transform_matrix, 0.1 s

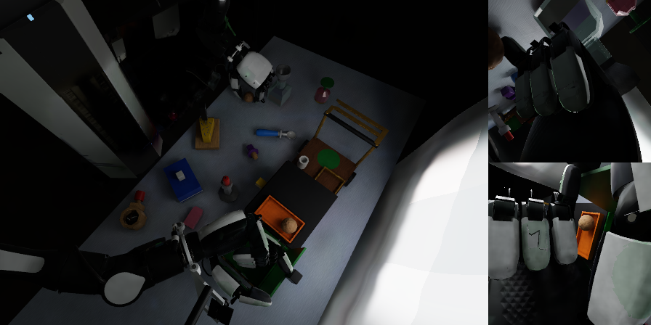R 620 -78 243, 87 1 -50, 1 -100 -1, 43, tips 39 101 68, 40 34 75, 23 74 8, 39 72 -5, 53 72 -17. L 237 333 17, 13 -49 -86, 97 26 0, 38, tips 30 -104 72, 31 -41 75, 19 -74 9, 32 -73 -5, 47 -73 -20. Camera 578 -108 717, -26 32 -91, 77 63 0
right matrix: 0.500 0.010 0.866 0.620 -0.001 -1.000 0.012 -0.078 0.866 -0.007 -0.500 0.243; gripper: 0.043; thumb: 0.039 0.101 0.068; index: 0.040 0.034 0.075; middle: 0.023 0.074 0.008; ring: 0.039 0.072 -0.005; little: 0.053 0.072 -0.017
left matrix: -0.227 0.966 0.126 0.237 0.834 0.260 -0.486 0.333 -0.502 -0.005 -0.865 0.017; gripper: 0.038; thumb: 0.030 -0.104 0.072; index: 0.031 -0.041 0.075; middle: 0.019 -0.074 0.009; ring: 0.032 -0.073 -0.005; little: 0.047 -0.073 -0.020

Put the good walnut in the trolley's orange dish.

right matrix: 0.500 0.010 0.866 0.620 0.000 -1.000 0.012 -0.078 0.866 -0.006 -0.500 0.243; gripper: 0.040; thumb: 0.039 0.102 0.068
left matrix: -0.228 0.965 0.129 0.238 0.833 0.261 -0.488 0.333 -0.505 -0.004 -0.863 0.017; gripper: 0.000; thumb: 0.030 -0.100 0.071; index: 0.031 -0.044 0.074
